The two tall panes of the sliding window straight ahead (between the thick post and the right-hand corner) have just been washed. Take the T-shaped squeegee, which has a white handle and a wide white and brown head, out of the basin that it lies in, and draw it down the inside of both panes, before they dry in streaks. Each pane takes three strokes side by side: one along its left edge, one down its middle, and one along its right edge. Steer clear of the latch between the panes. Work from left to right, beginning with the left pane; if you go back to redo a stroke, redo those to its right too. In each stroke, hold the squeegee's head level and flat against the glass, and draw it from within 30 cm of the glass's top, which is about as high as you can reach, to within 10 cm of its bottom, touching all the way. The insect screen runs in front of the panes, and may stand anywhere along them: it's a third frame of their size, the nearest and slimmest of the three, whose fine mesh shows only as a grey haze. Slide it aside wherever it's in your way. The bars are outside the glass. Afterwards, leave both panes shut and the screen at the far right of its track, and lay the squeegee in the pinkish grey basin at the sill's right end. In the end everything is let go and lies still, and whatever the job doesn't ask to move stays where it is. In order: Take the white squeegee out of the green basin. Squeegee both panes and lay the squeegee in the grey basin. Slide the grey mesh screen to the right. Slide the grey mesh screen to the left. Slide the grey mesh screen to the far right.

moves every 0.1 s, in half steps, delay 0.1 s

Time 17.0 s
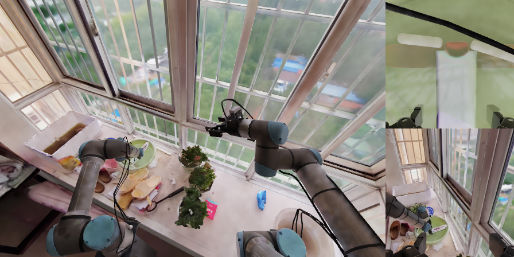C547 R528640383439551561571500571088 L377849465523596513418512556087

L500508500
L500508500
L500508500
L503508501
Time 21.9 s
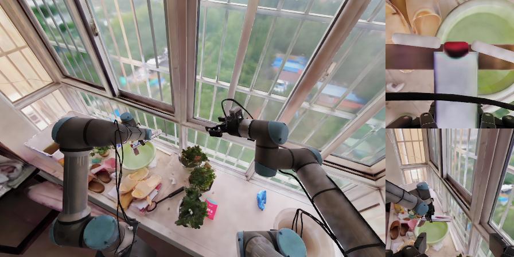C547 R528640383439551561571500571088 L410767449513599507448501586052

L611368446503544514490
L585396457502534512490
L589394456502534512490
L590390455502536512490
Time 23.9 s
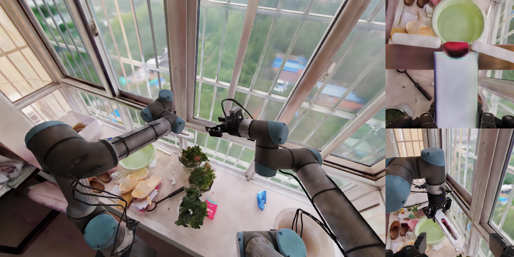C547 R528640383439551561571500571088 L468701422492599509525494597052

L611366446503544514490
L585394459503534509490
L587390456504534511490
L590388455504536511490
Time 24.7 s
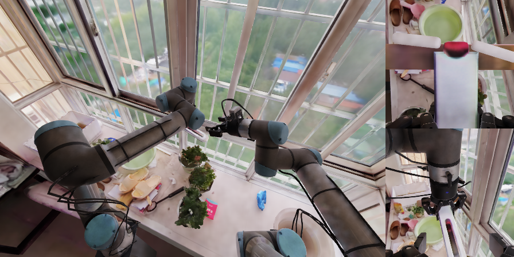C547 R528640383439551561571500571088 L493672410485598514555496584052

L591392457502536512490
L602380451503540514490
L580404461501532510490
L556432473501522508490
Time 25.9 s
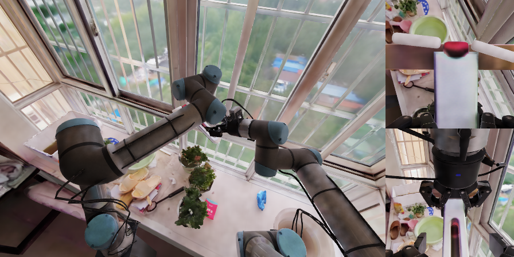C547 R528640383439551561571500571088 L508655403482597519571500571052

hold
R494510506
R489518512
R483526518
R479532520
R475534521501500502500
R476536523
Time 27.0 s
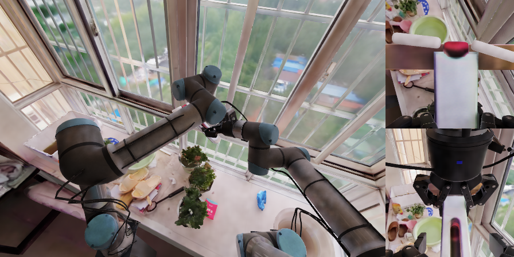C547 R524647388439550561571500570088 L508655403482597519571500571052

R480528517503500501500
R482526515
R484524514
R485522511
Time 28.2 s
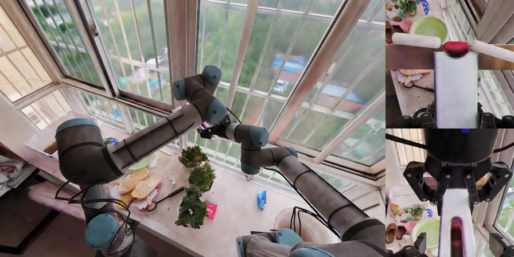C547 R519654393438549562571500571088 L508655403482597519571500571052

R493508504
R495508504
R494508502
R494506502
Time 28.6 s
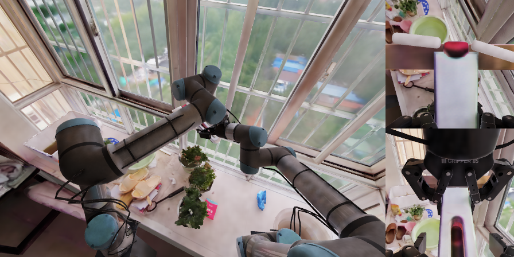C547 R518655393438549562570500571088 L508655403482597519571500571052

R494506502
R495506504
R495506504
R495506504
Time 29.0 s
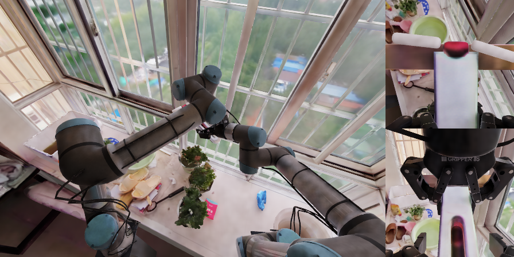C547 R518655394438549562570500571088 L508655403482597519571500571052

R495506504
R495506504
R495506504
R494504502501500502460
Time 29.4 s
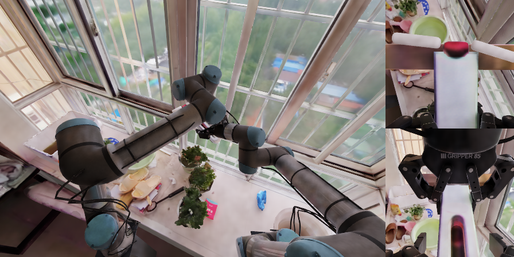C547 R518656394438549562570500571088 L508655403482597519571500571052

R496502501501500502460
R498502501500500500460
R497502499
R497502499500500500460
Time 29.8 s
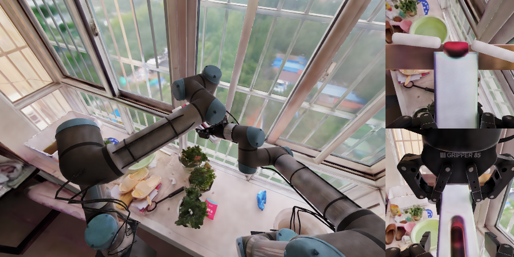C547 R517656394438548562571500571063 L508655403482597519571500571052

R497502499500500500460
R500500500500500500460
R500500500500500500460
R500500500500500500460
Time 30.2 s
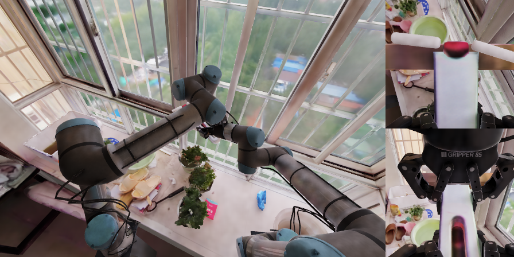C547 R517657394438548562571500571051 L508655403482597519571500571052

hold
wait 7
L500500500500500500536
L500500500500500500536
L500500500500500500536
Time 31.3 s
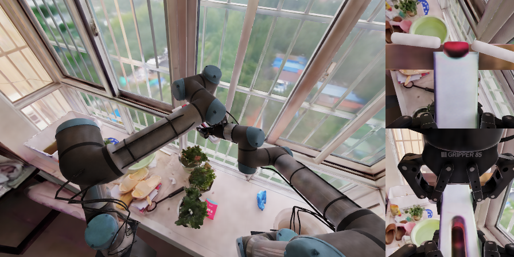C547 R517657394438548562571500571051 L508655403482597519571500571052

L500500500500500500536
L500500500500500500535
L500500500500500500520
L500500500500500500506
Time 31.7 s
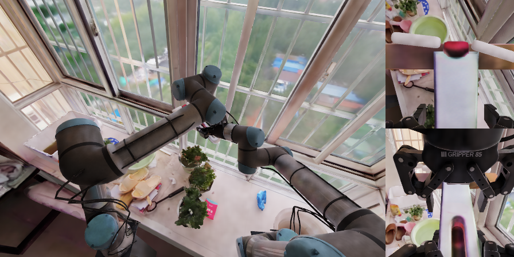C547 R517657394438549562571500571051 L508655403482597519571500571088

hold
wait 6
L508460491
L515422482
L505392477
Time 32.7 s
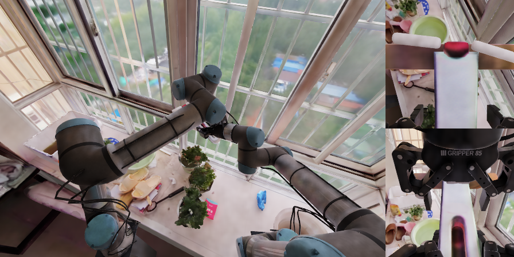C547 R517657394438549562571500571051 L508652402482597519571500571088

L492378475
L456378477
L427384478
L401390480
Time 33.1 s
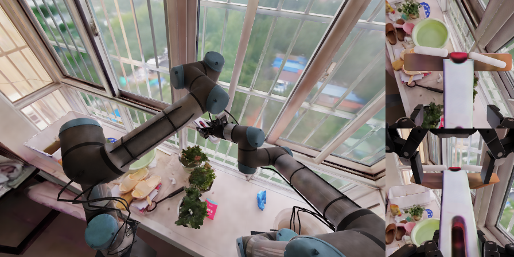C547 R517657394438549562571500571051 L507638399482597519571500571088

L380392481
L370396482
L364398484
L362398485
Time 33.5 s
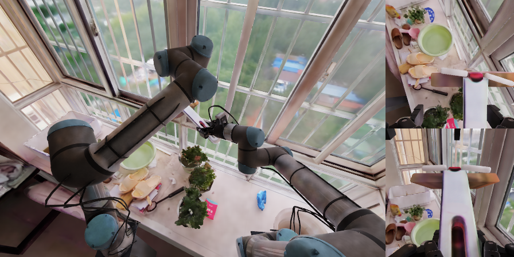C547 R517657394438549562571500571051 L492625397482597518571500571088

L360398485
L393422489
L426448493
L458470495
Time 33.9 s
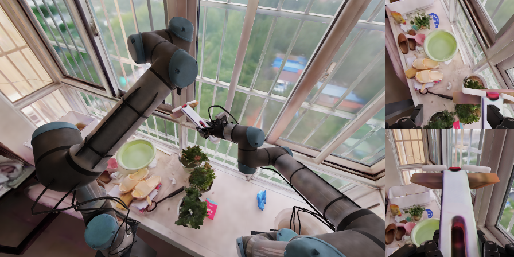C547 R517657394438549562571500571051 L477614395482597518571500571088

L478486499
L489494499
L494496500
L496498501
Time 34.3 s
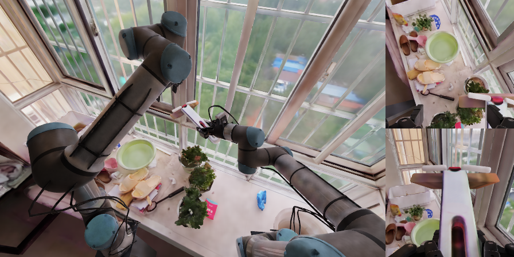C547 R517657394438549562571500571051 L475612395482597518571500571088

hold
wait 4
R508490497500504500490
R514482497502508499490
R522472495503510501490
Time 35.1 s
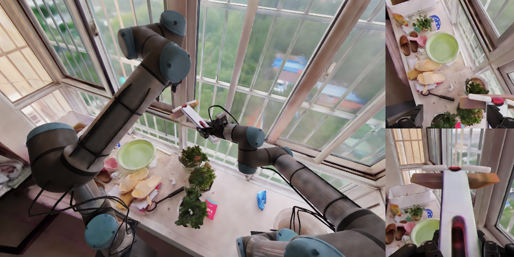C547 R518656394439548562571500570051 L475612395482597519571500571088

R526468496503512501490
R530464494503512501490
R532464496503514501490
R532464496503514501490
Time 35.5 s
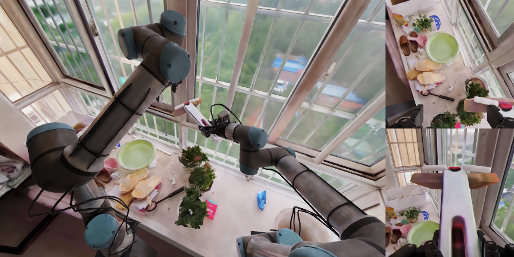C547 R521652394441547566574499567051 L475612395482597519571500571088

R528468495503512501490
R528468495503512501490
R528468495502512499490
R530466496502512499490
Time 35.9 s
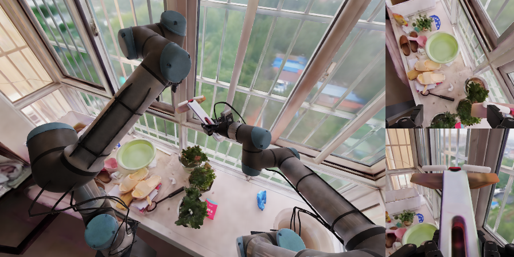C547 R524648393445546569578499563051 L475612395482597519571500571088

R532464496502514499490
R532460496503514501490
R532460496503514501490
R532460496503514501490
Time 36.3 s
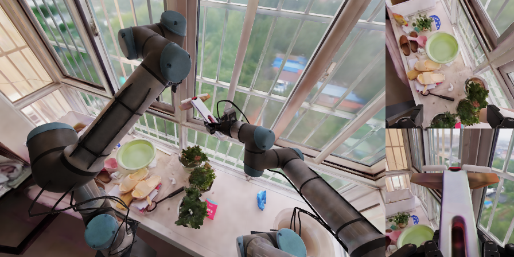C547 R528643392449546573582498558051 L475612395482597519571500571088

R528464497503512501490
R528464497503512501490
R528464497503512501490
R530462496503512501490
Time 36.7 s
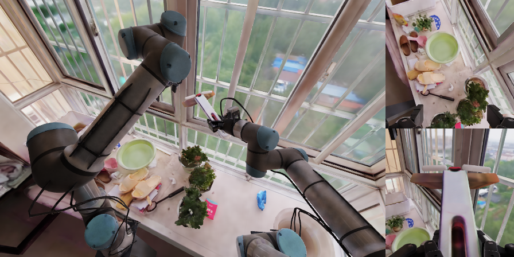C547 R531639392452545576584498554051 L475612395482597519571500571088

R532462496504514501490
R532460496504514501490
R532460496504514501490
R532460496503514501490
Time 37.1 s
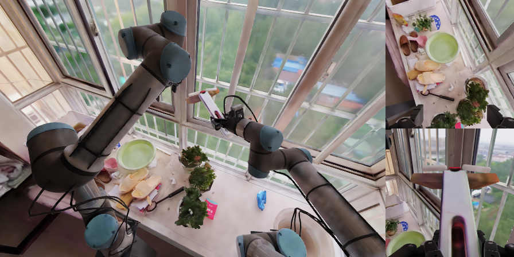C547 R535635391457543579587497549051 L475612395482597519571500571088

R528466497503512501490
R528466497503512501490 L505504503501498497500
R528464497502512499490 L511508503501494496500
R530462496502512499490 L516512505501492491500
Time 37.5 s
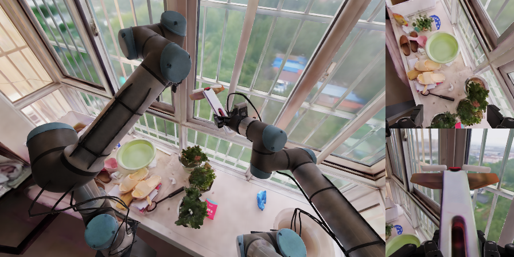C547 R538630391460542582589497545051 L475613396482597518570500571088

R532462496503514501490 L519514506501490489500
R532460496503514501490 L522514508502488487500
R532460496503514501490 L522514508502488487500
R532460496504514501490 L522516508502486487500
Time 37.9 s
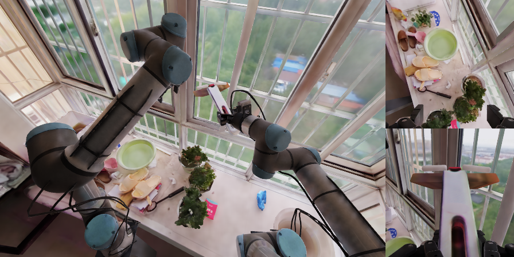C547 R542625390466541584592497539051 L478615396486597518567496574088

R528466495503512501490 L519514506501488489500
R528466495503512501490 L520514508501488489500
R528464495503512501490 L520514508501488489500
R530462496503514501490 L520514508503488489500
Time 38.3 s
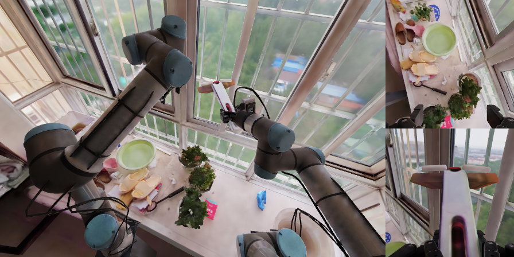C547 R545622390469540586594497535051 L481616397489598518563493577088

R532460496504514501490 L520514508502488487500
R532460496504514501490 L520514508502488487500
R532460496504514501490 L522514508502488487500
R532460496503514501490 L522514509502488487500
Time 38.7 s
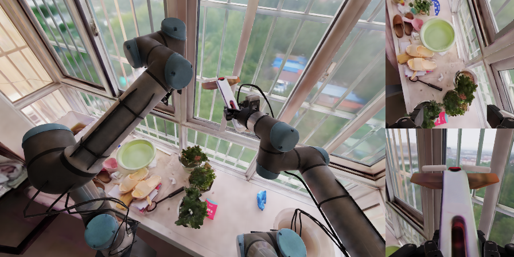C547 R550616389475538589596496529051 L484619398494598518559489580088

R528466495502512499490 L520512508501488489500
R528466495502512499490 L520512508501488489500
R530464494502512499490 L518514509501488489500
R530462494503512501490 L520514508503488489500
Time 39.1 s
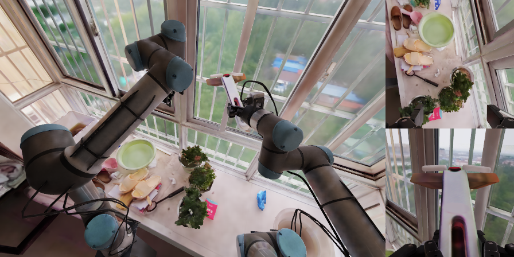C547 R553613388479538590597496524051 L486620399497598518555487583088

R532462496503514501490 L520516508502488487500
R532460496503514501490 L522514508502488487500
R532460496503514501490 L522514508502488487500
R532460496504514501490 L522514509502488487500
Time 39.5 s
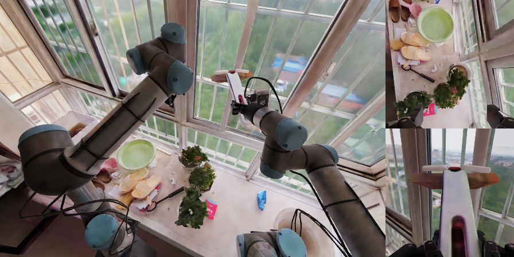C547 R556608388484537592598496519051 L489622400501598518550484585088

R528466495503512501490 L518512509501488489500
R528466495503512501490 L518512509501488489500
R530464494503512501490 L518514509501488489500
R530462496503512501490 L520514508503488489500
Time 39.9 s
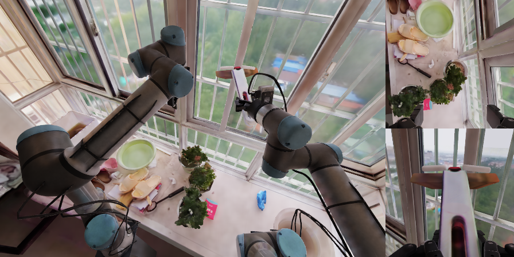C547 R560604387488536593599496514051 L491624401504598519545481587088

R532462496504514501490 L522514508502488487500
R532460496504514501490 L522514508502488487500
R534460495504514501490 L522514508502488487500
R532460494503514501490 L522514509502486487500
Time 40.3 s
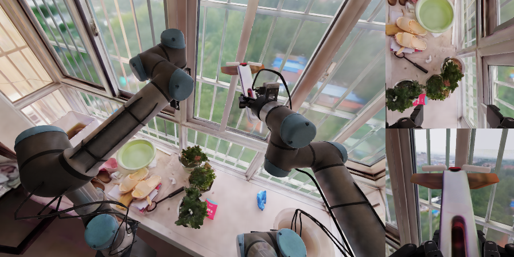C547 R564600387493534594600496508051 L494626402509598520539479589088

R528464495502512499490 L518512509503488489500
R528464495502512499490 L518512509503488489500
R528464495502512499490 L520514508501488489500
R530464494503512501490 L520514508500488487500
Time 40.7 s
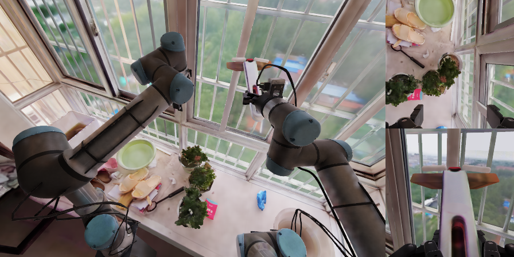C547 R567595386498533594600496503051 L497628402512597521534476591088

R530462494503512501490 L522514508500488487500
R532462494503514501490 L522514509502488487500
R534460493504514501490 L522514509502488487500
R534460493504514501490 L522514509502488487500
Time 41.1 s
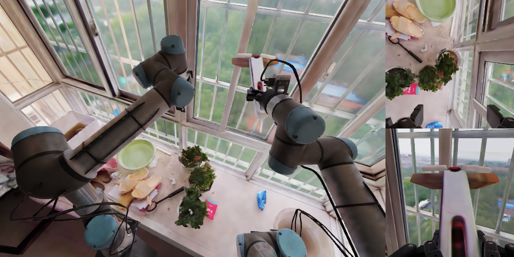C547 R571590385504532595600497497051 L500630404516596522527474593088

R528466495503512501490 L518512509503488489500
R528466495503512501490 L518512509503488489500
R528466497503512501490 L518512509501488489500
R530464496503514501490 L520514508501488489500
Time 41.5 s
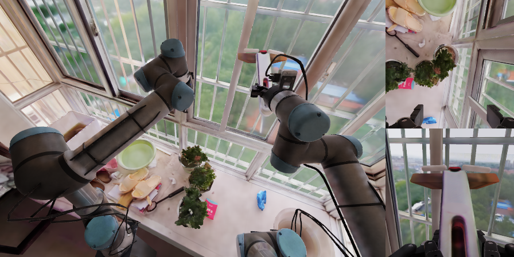C547 R574586384508531595600497493051 L502632405519595523522473594088

R531464498503514501490 L522514508500488487500
R532462496503514501490 L522514508502488487500
R532462496503514501490 L523514507502488487500
R532462496503514501490 L523514507502488487500
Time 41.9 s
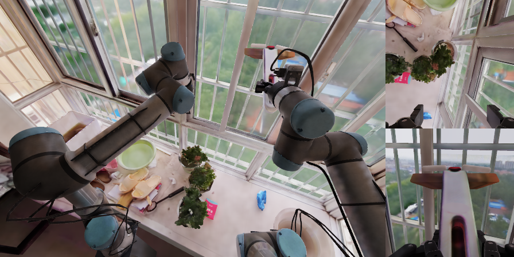C547 R578582384513529595599498487051 L504634405523594524516472594088

R528466497502512499490 L521512506503488489500
R528466497502512499490 L521512506503488489500
R528466497502512499490 L522512508503488489500
R530466496503512501490 L522514508503488489500
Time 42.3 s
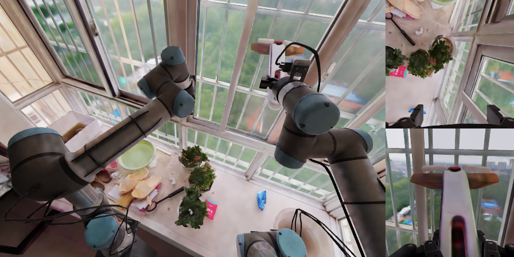C547 R582577383519528594598498481051 L507636406526593527509470595088

R530464496503512501490 L522514508500488487500
R532464496503514501490 L522514508500488487500
R532462496503514501490 L523514507500488487500
R532462496503514501490 L524514509502488487500
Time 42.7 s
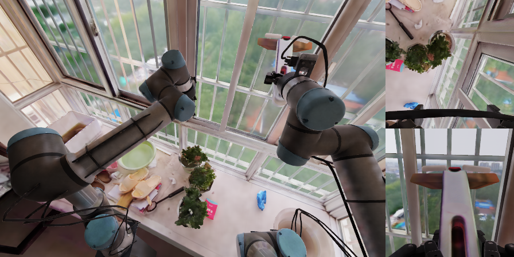C547 R585573382523527593597498476051 L510638407529591528504470595088

R528466497503512501490 L522512508503490489500
R528466497503512501490 L522512508503490489500
R528466497503512501490 L522512508503490489500
R530466496502514499490 L522512508503488489500
